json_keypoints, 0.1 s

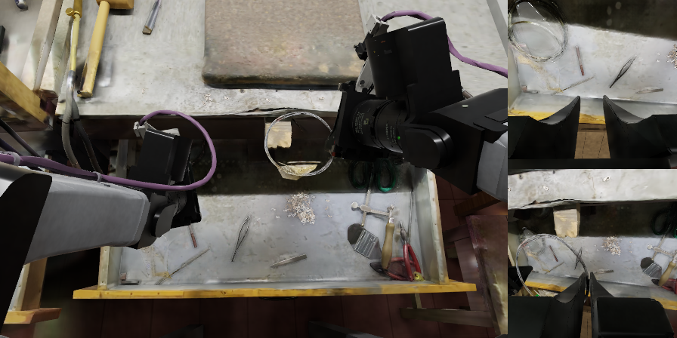R 325 -93 69, 53 20 -82, -2 -97 -25, 5. L 259 155 -75, 40 -2 -91, 15 -99 8, 29. Camera 100 43 531, 37 -3 -93, -2 -100 2
{"right": {"points": [261.6, -117.2, 167.3, 325.6, -80.7, 71.7, 325.1, -105.3, 65.4]}, "left": {"points": [210.8, 157.4, 34.3, 262.9, 131.2, -73.4, 255.5, 179.6, -77.5]}}

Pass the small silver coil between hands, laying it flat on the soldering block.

{"right": {"points": [339.4, -143.8, 191.3, 398.9, -104.1, 94.4, 400.1, -123.4, 89.3]}, "left": {"points": [188.5, 156.4, -53.6, 247.7, 142.2, -160.0, 233.8, 190.3, -162.3]}}
